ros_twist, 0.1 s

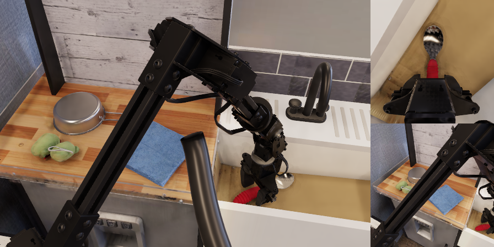R 293 -216 51, 0 -1 -100, -80 -61 1, 39. Camera -121 -158 618, 70 13 -70, 18 -98 0

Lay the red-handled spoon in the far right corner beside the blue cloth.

twist: {linear: {x: 0.000, y: 0.000, z: 0.000}, angular: {x: 0.01, y: -0.06, z: 0.01}}
gripper: {position: 0.031}
